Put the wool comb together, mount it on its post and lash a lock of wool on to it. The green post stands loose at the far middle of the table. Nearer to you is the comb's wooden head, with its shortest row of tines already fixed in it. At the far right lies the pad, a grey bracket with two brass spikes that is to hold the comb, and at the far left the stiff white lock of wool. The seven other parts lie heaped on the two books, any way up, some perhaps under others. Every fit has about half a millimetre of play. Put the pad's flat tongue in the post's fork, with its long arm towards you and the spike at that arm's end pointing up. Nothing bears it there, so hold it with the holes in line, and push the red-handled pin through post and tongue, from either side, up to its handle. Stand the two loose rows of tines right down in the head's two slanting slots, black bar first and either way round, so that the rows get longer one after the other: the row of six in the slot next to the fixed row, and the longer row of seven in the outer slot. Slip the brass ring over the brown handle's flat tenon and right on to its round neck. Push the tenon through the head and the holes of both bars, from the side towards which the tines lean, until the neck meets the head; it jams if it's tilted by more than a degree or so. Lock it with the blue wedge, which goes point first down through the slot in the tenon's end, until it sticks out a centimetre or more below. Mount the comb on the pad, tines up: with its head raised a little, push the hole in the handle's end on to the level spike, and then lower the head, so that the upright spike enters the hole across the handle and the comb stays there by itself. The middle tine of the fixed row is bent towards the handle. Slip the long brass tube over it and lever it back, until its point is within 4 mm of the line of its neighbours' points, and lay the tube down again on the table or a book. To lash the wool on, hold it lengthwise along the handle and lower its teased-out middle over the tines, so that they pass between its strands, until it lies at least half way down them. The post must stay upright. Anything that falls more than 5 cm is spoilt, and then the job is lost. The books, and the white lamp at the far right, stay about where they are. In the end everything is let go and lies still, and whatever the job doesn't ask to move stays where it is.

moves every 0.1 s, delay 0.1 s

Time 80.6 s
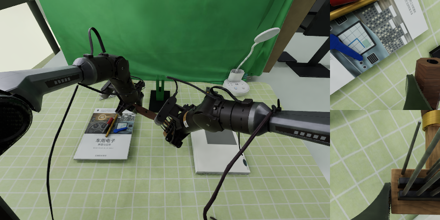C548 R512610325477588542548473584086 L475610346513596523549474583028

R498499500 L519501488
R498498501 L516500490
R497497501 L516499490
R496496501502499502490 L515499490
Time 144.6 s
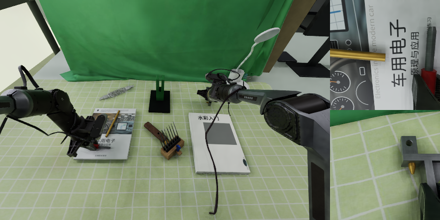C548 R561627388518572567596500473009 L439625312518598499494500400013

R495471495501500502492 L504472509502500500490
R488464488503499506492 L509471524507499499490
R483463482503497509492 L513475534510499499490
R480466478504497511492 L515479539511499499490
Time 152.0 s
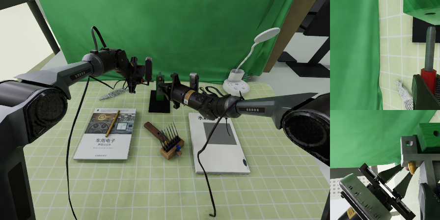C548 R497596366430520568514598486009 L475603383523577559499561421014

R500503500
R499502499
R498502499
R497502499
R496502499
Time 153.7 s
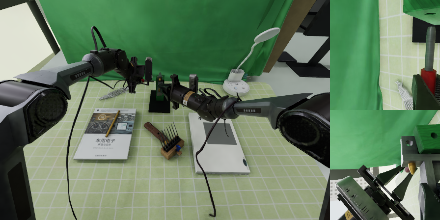C548 R497597367430518569512598486009 L475603383523577559499561421014

R499503498
R499503498
R499503498
R500503498
R500503498
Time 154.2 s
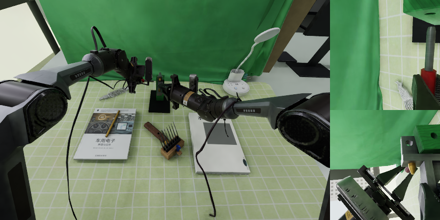C548 R497597367430518569512598486009 L475603383523577559499561421014

R500503498
hold
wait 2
R500501499500500502492 L501499500
R500502500501500504492 L502499500501499500490
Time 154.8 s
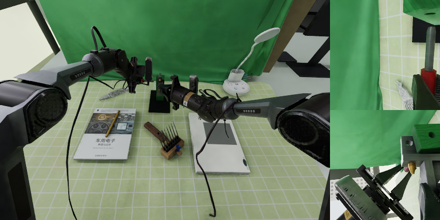C548 R497598367430518569511598486009 L475603383523578559499561420014

R500504500502500505492 L503498500
R500505500503501505492 L504497501
R500506500503501505492 L504498501
R499507500503501505492 L505498500
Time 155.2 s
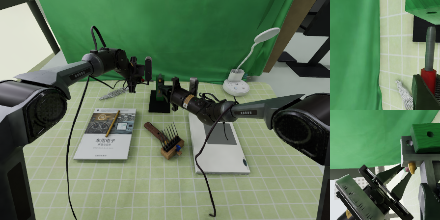C548 R497599366429512570506599489009 L474603383523577559500561420014

R499509501504500504492 L505499500
R500509501504500503492 L504499500
R500506501504500502492 L504499500
R500505501504500501492 L504499500
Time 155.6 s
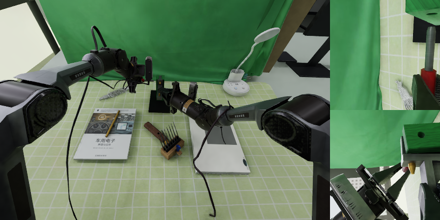C548 R497602367429506570502600493009 L475603383523577559500561420014

R500505501504500501492 L504499501
R500504502504500501492 L502499501
R500504503504500501492
R500503504503501501492
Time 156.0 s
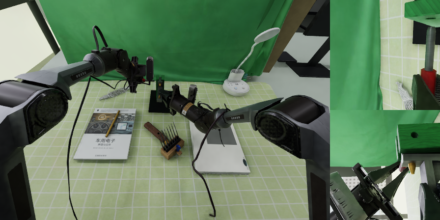C548 R497605367429504570501600496009 L476603383523577559500561421014

R500500504
R500497504
R500493504
R500492504
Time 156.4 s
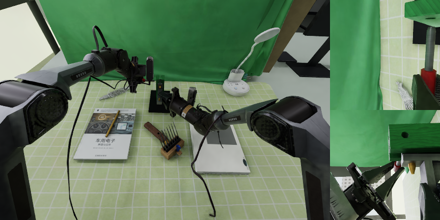C548 R497607367429504571502600496009 L476603383523577559500561421014

R500492504
R500492504
R500493503
R501495502
R501497501
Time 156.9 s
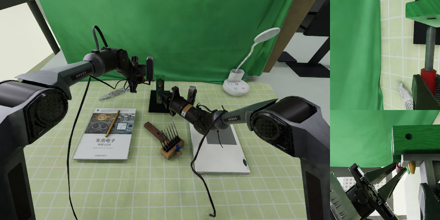C548 R497606367430502571501600497009 L476602383523577560500561421014

R500497501
R500498500
R499498500
R499498500
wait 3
L501500500
L503501501
L504502501
L505503501
L504504500
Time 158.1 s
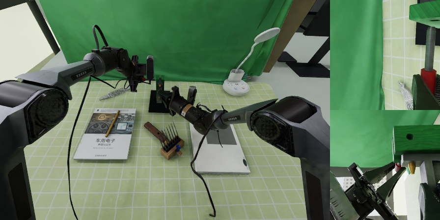C548 R497606367430502571501600497009 L476602384523576560500562422014

L502504499
L501504499
L501504499
L501504499
L501503499
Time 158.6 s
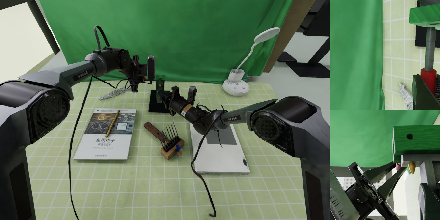C548 R497606367430502571501600497009 L477602384523577560500562421014

L502502499500501500490
L502501499
L502500500
L502500500
hold
L501498500
L501498500
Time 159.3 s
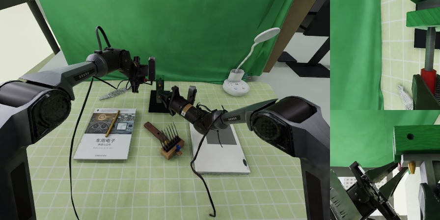C548 R497606367430502571500600498009 L478603384523577560499562421014

L501498500
L501497500
L501497500
L501499500
hold
L502500500
L503500500501501500490
L504500500
L504500500
L502500501
hold
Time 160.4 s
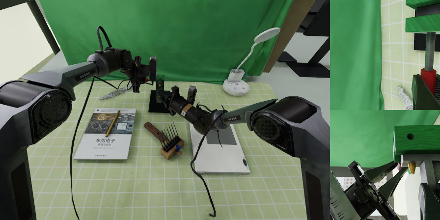C548 R497606367430502571500600498009 L479602383524577560499562421014

hold
hold
hold
hold
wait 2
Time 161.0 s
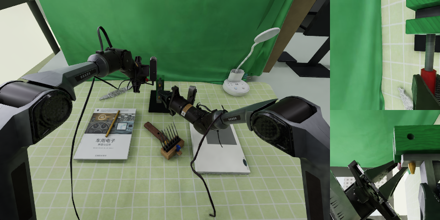C548 R497606367430502571500600498009 L479602384524576560498562422014

L501500500
L502500499499499500490
L503500499
L503500499
L502500499
hold
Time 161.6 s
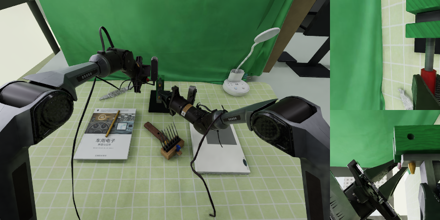C548 R497605367430502571500600498009 L480602384523576560498562422014

hold
L501500499
hold
L502500499
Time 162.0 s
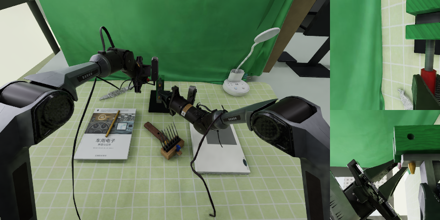C548 R497605367430502571500600498009 L480602383523577560499562421014

hold
L502500499
L502500499
L503500499
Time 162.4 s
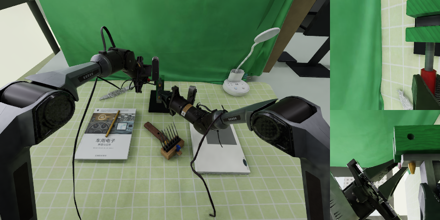C548 R497605367430502571500600498009 L481602383523577560499562421014

L504500499
L504500499
L503500499
L502500500
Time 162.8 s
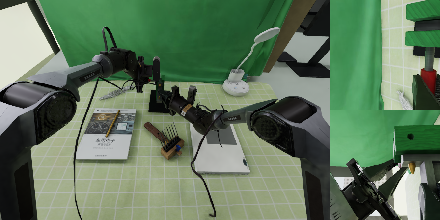C548 R497605367430502571500600498009 L482603383523577560499562421014

L502500500
L502500499
hold
hold
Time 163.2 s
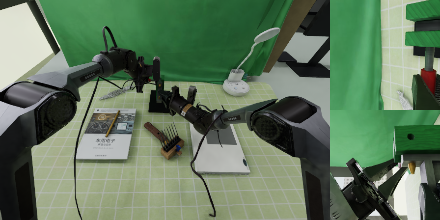C548 R497605367430502571501600498009 L482602383523577560499561421014

hold
hold
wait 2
R500500500500500500509 L501500500500500501509
R500501500
